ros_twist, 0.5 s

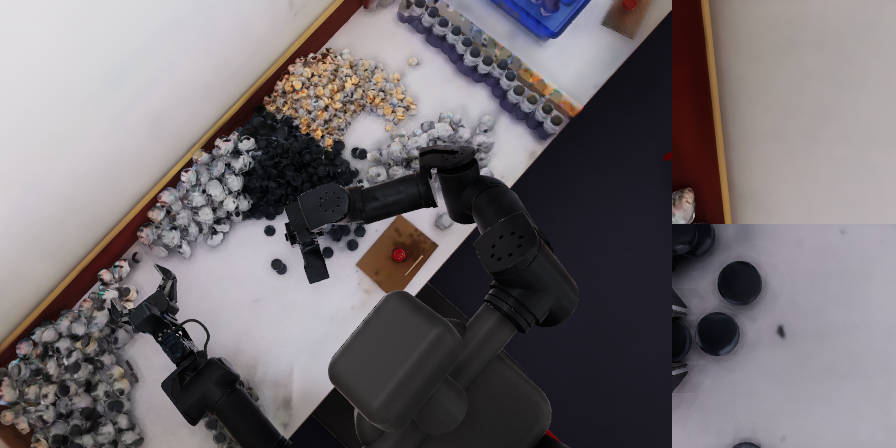R 367 -93 12, 0 0 -100, 51 86 0, 33. L 567 238 168, 96 -13 -24, -15 -99 -3, 107. Camera 175 7 1433, 11 -12 -99, -74 -67 0

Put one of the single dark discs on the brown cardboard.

right_twist: {linear: {x: -0.001, y: 0.000, z: 0.026}, angular: {x: 0.00, y: -0.01, z: 0.01}}
right_gripper: {position: 0.012}
left_twist: {linear: {x: 0.000, y: 0.000, z: 0.000}, angular: {x: 0.00, y: 0.00, z: 0.00}}
left_gripper: {position: 0.107}
